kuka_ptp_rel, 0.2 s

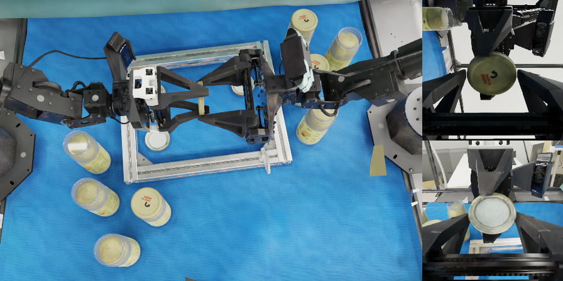R joints 0 -5 51 -1 -46 1, 0 -13 244, -1 100 -1, 100 1 0, 55. L joints 0 -3 47 0 -44 -90, -3 -2 247, 0 -100 0, 1 0 100, 61. Camera -255 -12 784, 32 -1 -95, -6 -100 -1

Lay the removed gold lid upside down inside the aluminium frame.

R: PTP_REL {A1 -0.09, A2 -1.96, A3 2.10, A4 0.06, A5 0.11, A6 -0.01}
R: GRIP(40.4)
L: PTP_REL {A1 0.00, A2 -0.76, A3 0.78, A4 -0.01, A5 -0.06, A6 0.13}
L: GRIP(63.2)
